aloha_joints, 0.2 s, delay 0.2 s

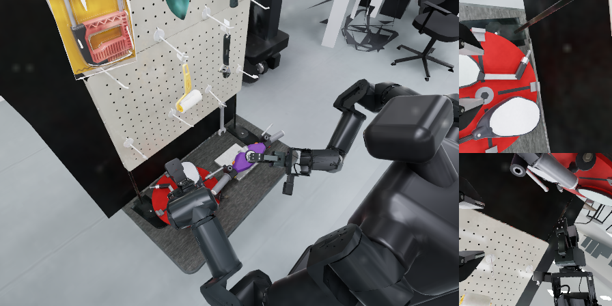R joints -69 -35 134 -113 37 68 -30, 454 -19 242, 76 64 8, -38 35 86, 52. L joints -23 26 -13 -97 44 72 16, 573 245 172, 64 -11 -76, -17 -98 -1, 53. Camera 82 490 1069, 42 -45 -79, -72 -69 0
[-0.403, 0.445, -0.221, -1.691, 0.769, 1.248, 0.282, 0.50, -1.206, -0.603, 2.342, -1.970, 0.651, 1.183, -0.532, 0.49]

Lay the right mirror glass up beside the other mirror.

done
